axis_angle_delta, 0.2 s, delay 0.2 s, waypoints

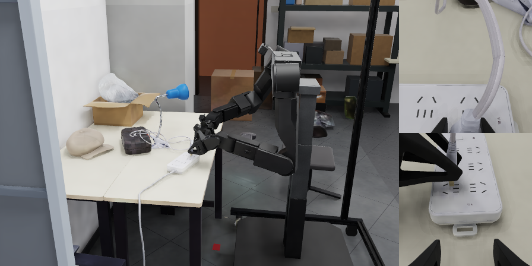R 397 -12 69, 32 84 -44, 93 -36 0, 39. L 418 89 66, 82 -28 -50, -32 -95 0, 22. Camera 137 1838 802, 13 -93 -34, -99 -14 0

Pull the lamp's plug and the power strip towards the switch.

right position: 0.0 -0.1 0.1; rotation: -0.75 0.66 0.02 0.9; gripper: 4.0
left position: 0.0 -0.4 0.2; rotation: -0.75 -0.22 0.62 0.4; gripper: 0.6
